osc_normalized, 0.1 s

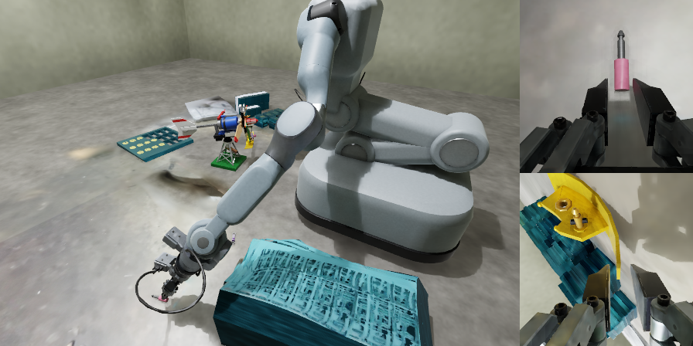R 379 -418 33, 39 -82 -43, 29 55 -79, 18. L 194 794 35, 46 22 -86, 18 -97 -15, 20. Camera -277 1069 770, 41 -73 -54, -87 -49 1

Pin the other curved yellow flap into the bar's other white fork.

[0.007, -0.015, -0.009, 0.000, 0.000, 0.000, 0.67, 0.007, 0.005, -0.015, 0.000, 0.000, 0.000, 0.59]
